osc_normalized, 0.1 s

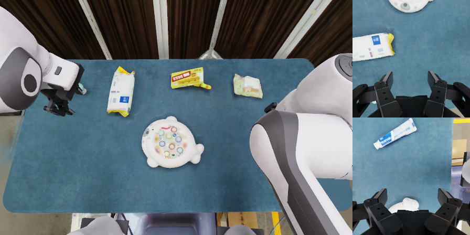R 324 -253 299, -3 -2 -100, -100 0 3, 85. L 413 324 286, 1 -2 -100, -99 15 -1, 60. Camera 162 -4 856, 36 2 -93, 6 -100 1

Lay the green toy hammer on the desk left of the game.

[0.000, 0.000, 0.000, 0.000, 0.000, 0.000, -1.00, 0.058, 0.049, -0.029, 0.000, -0.004, -0.027, -0.41]
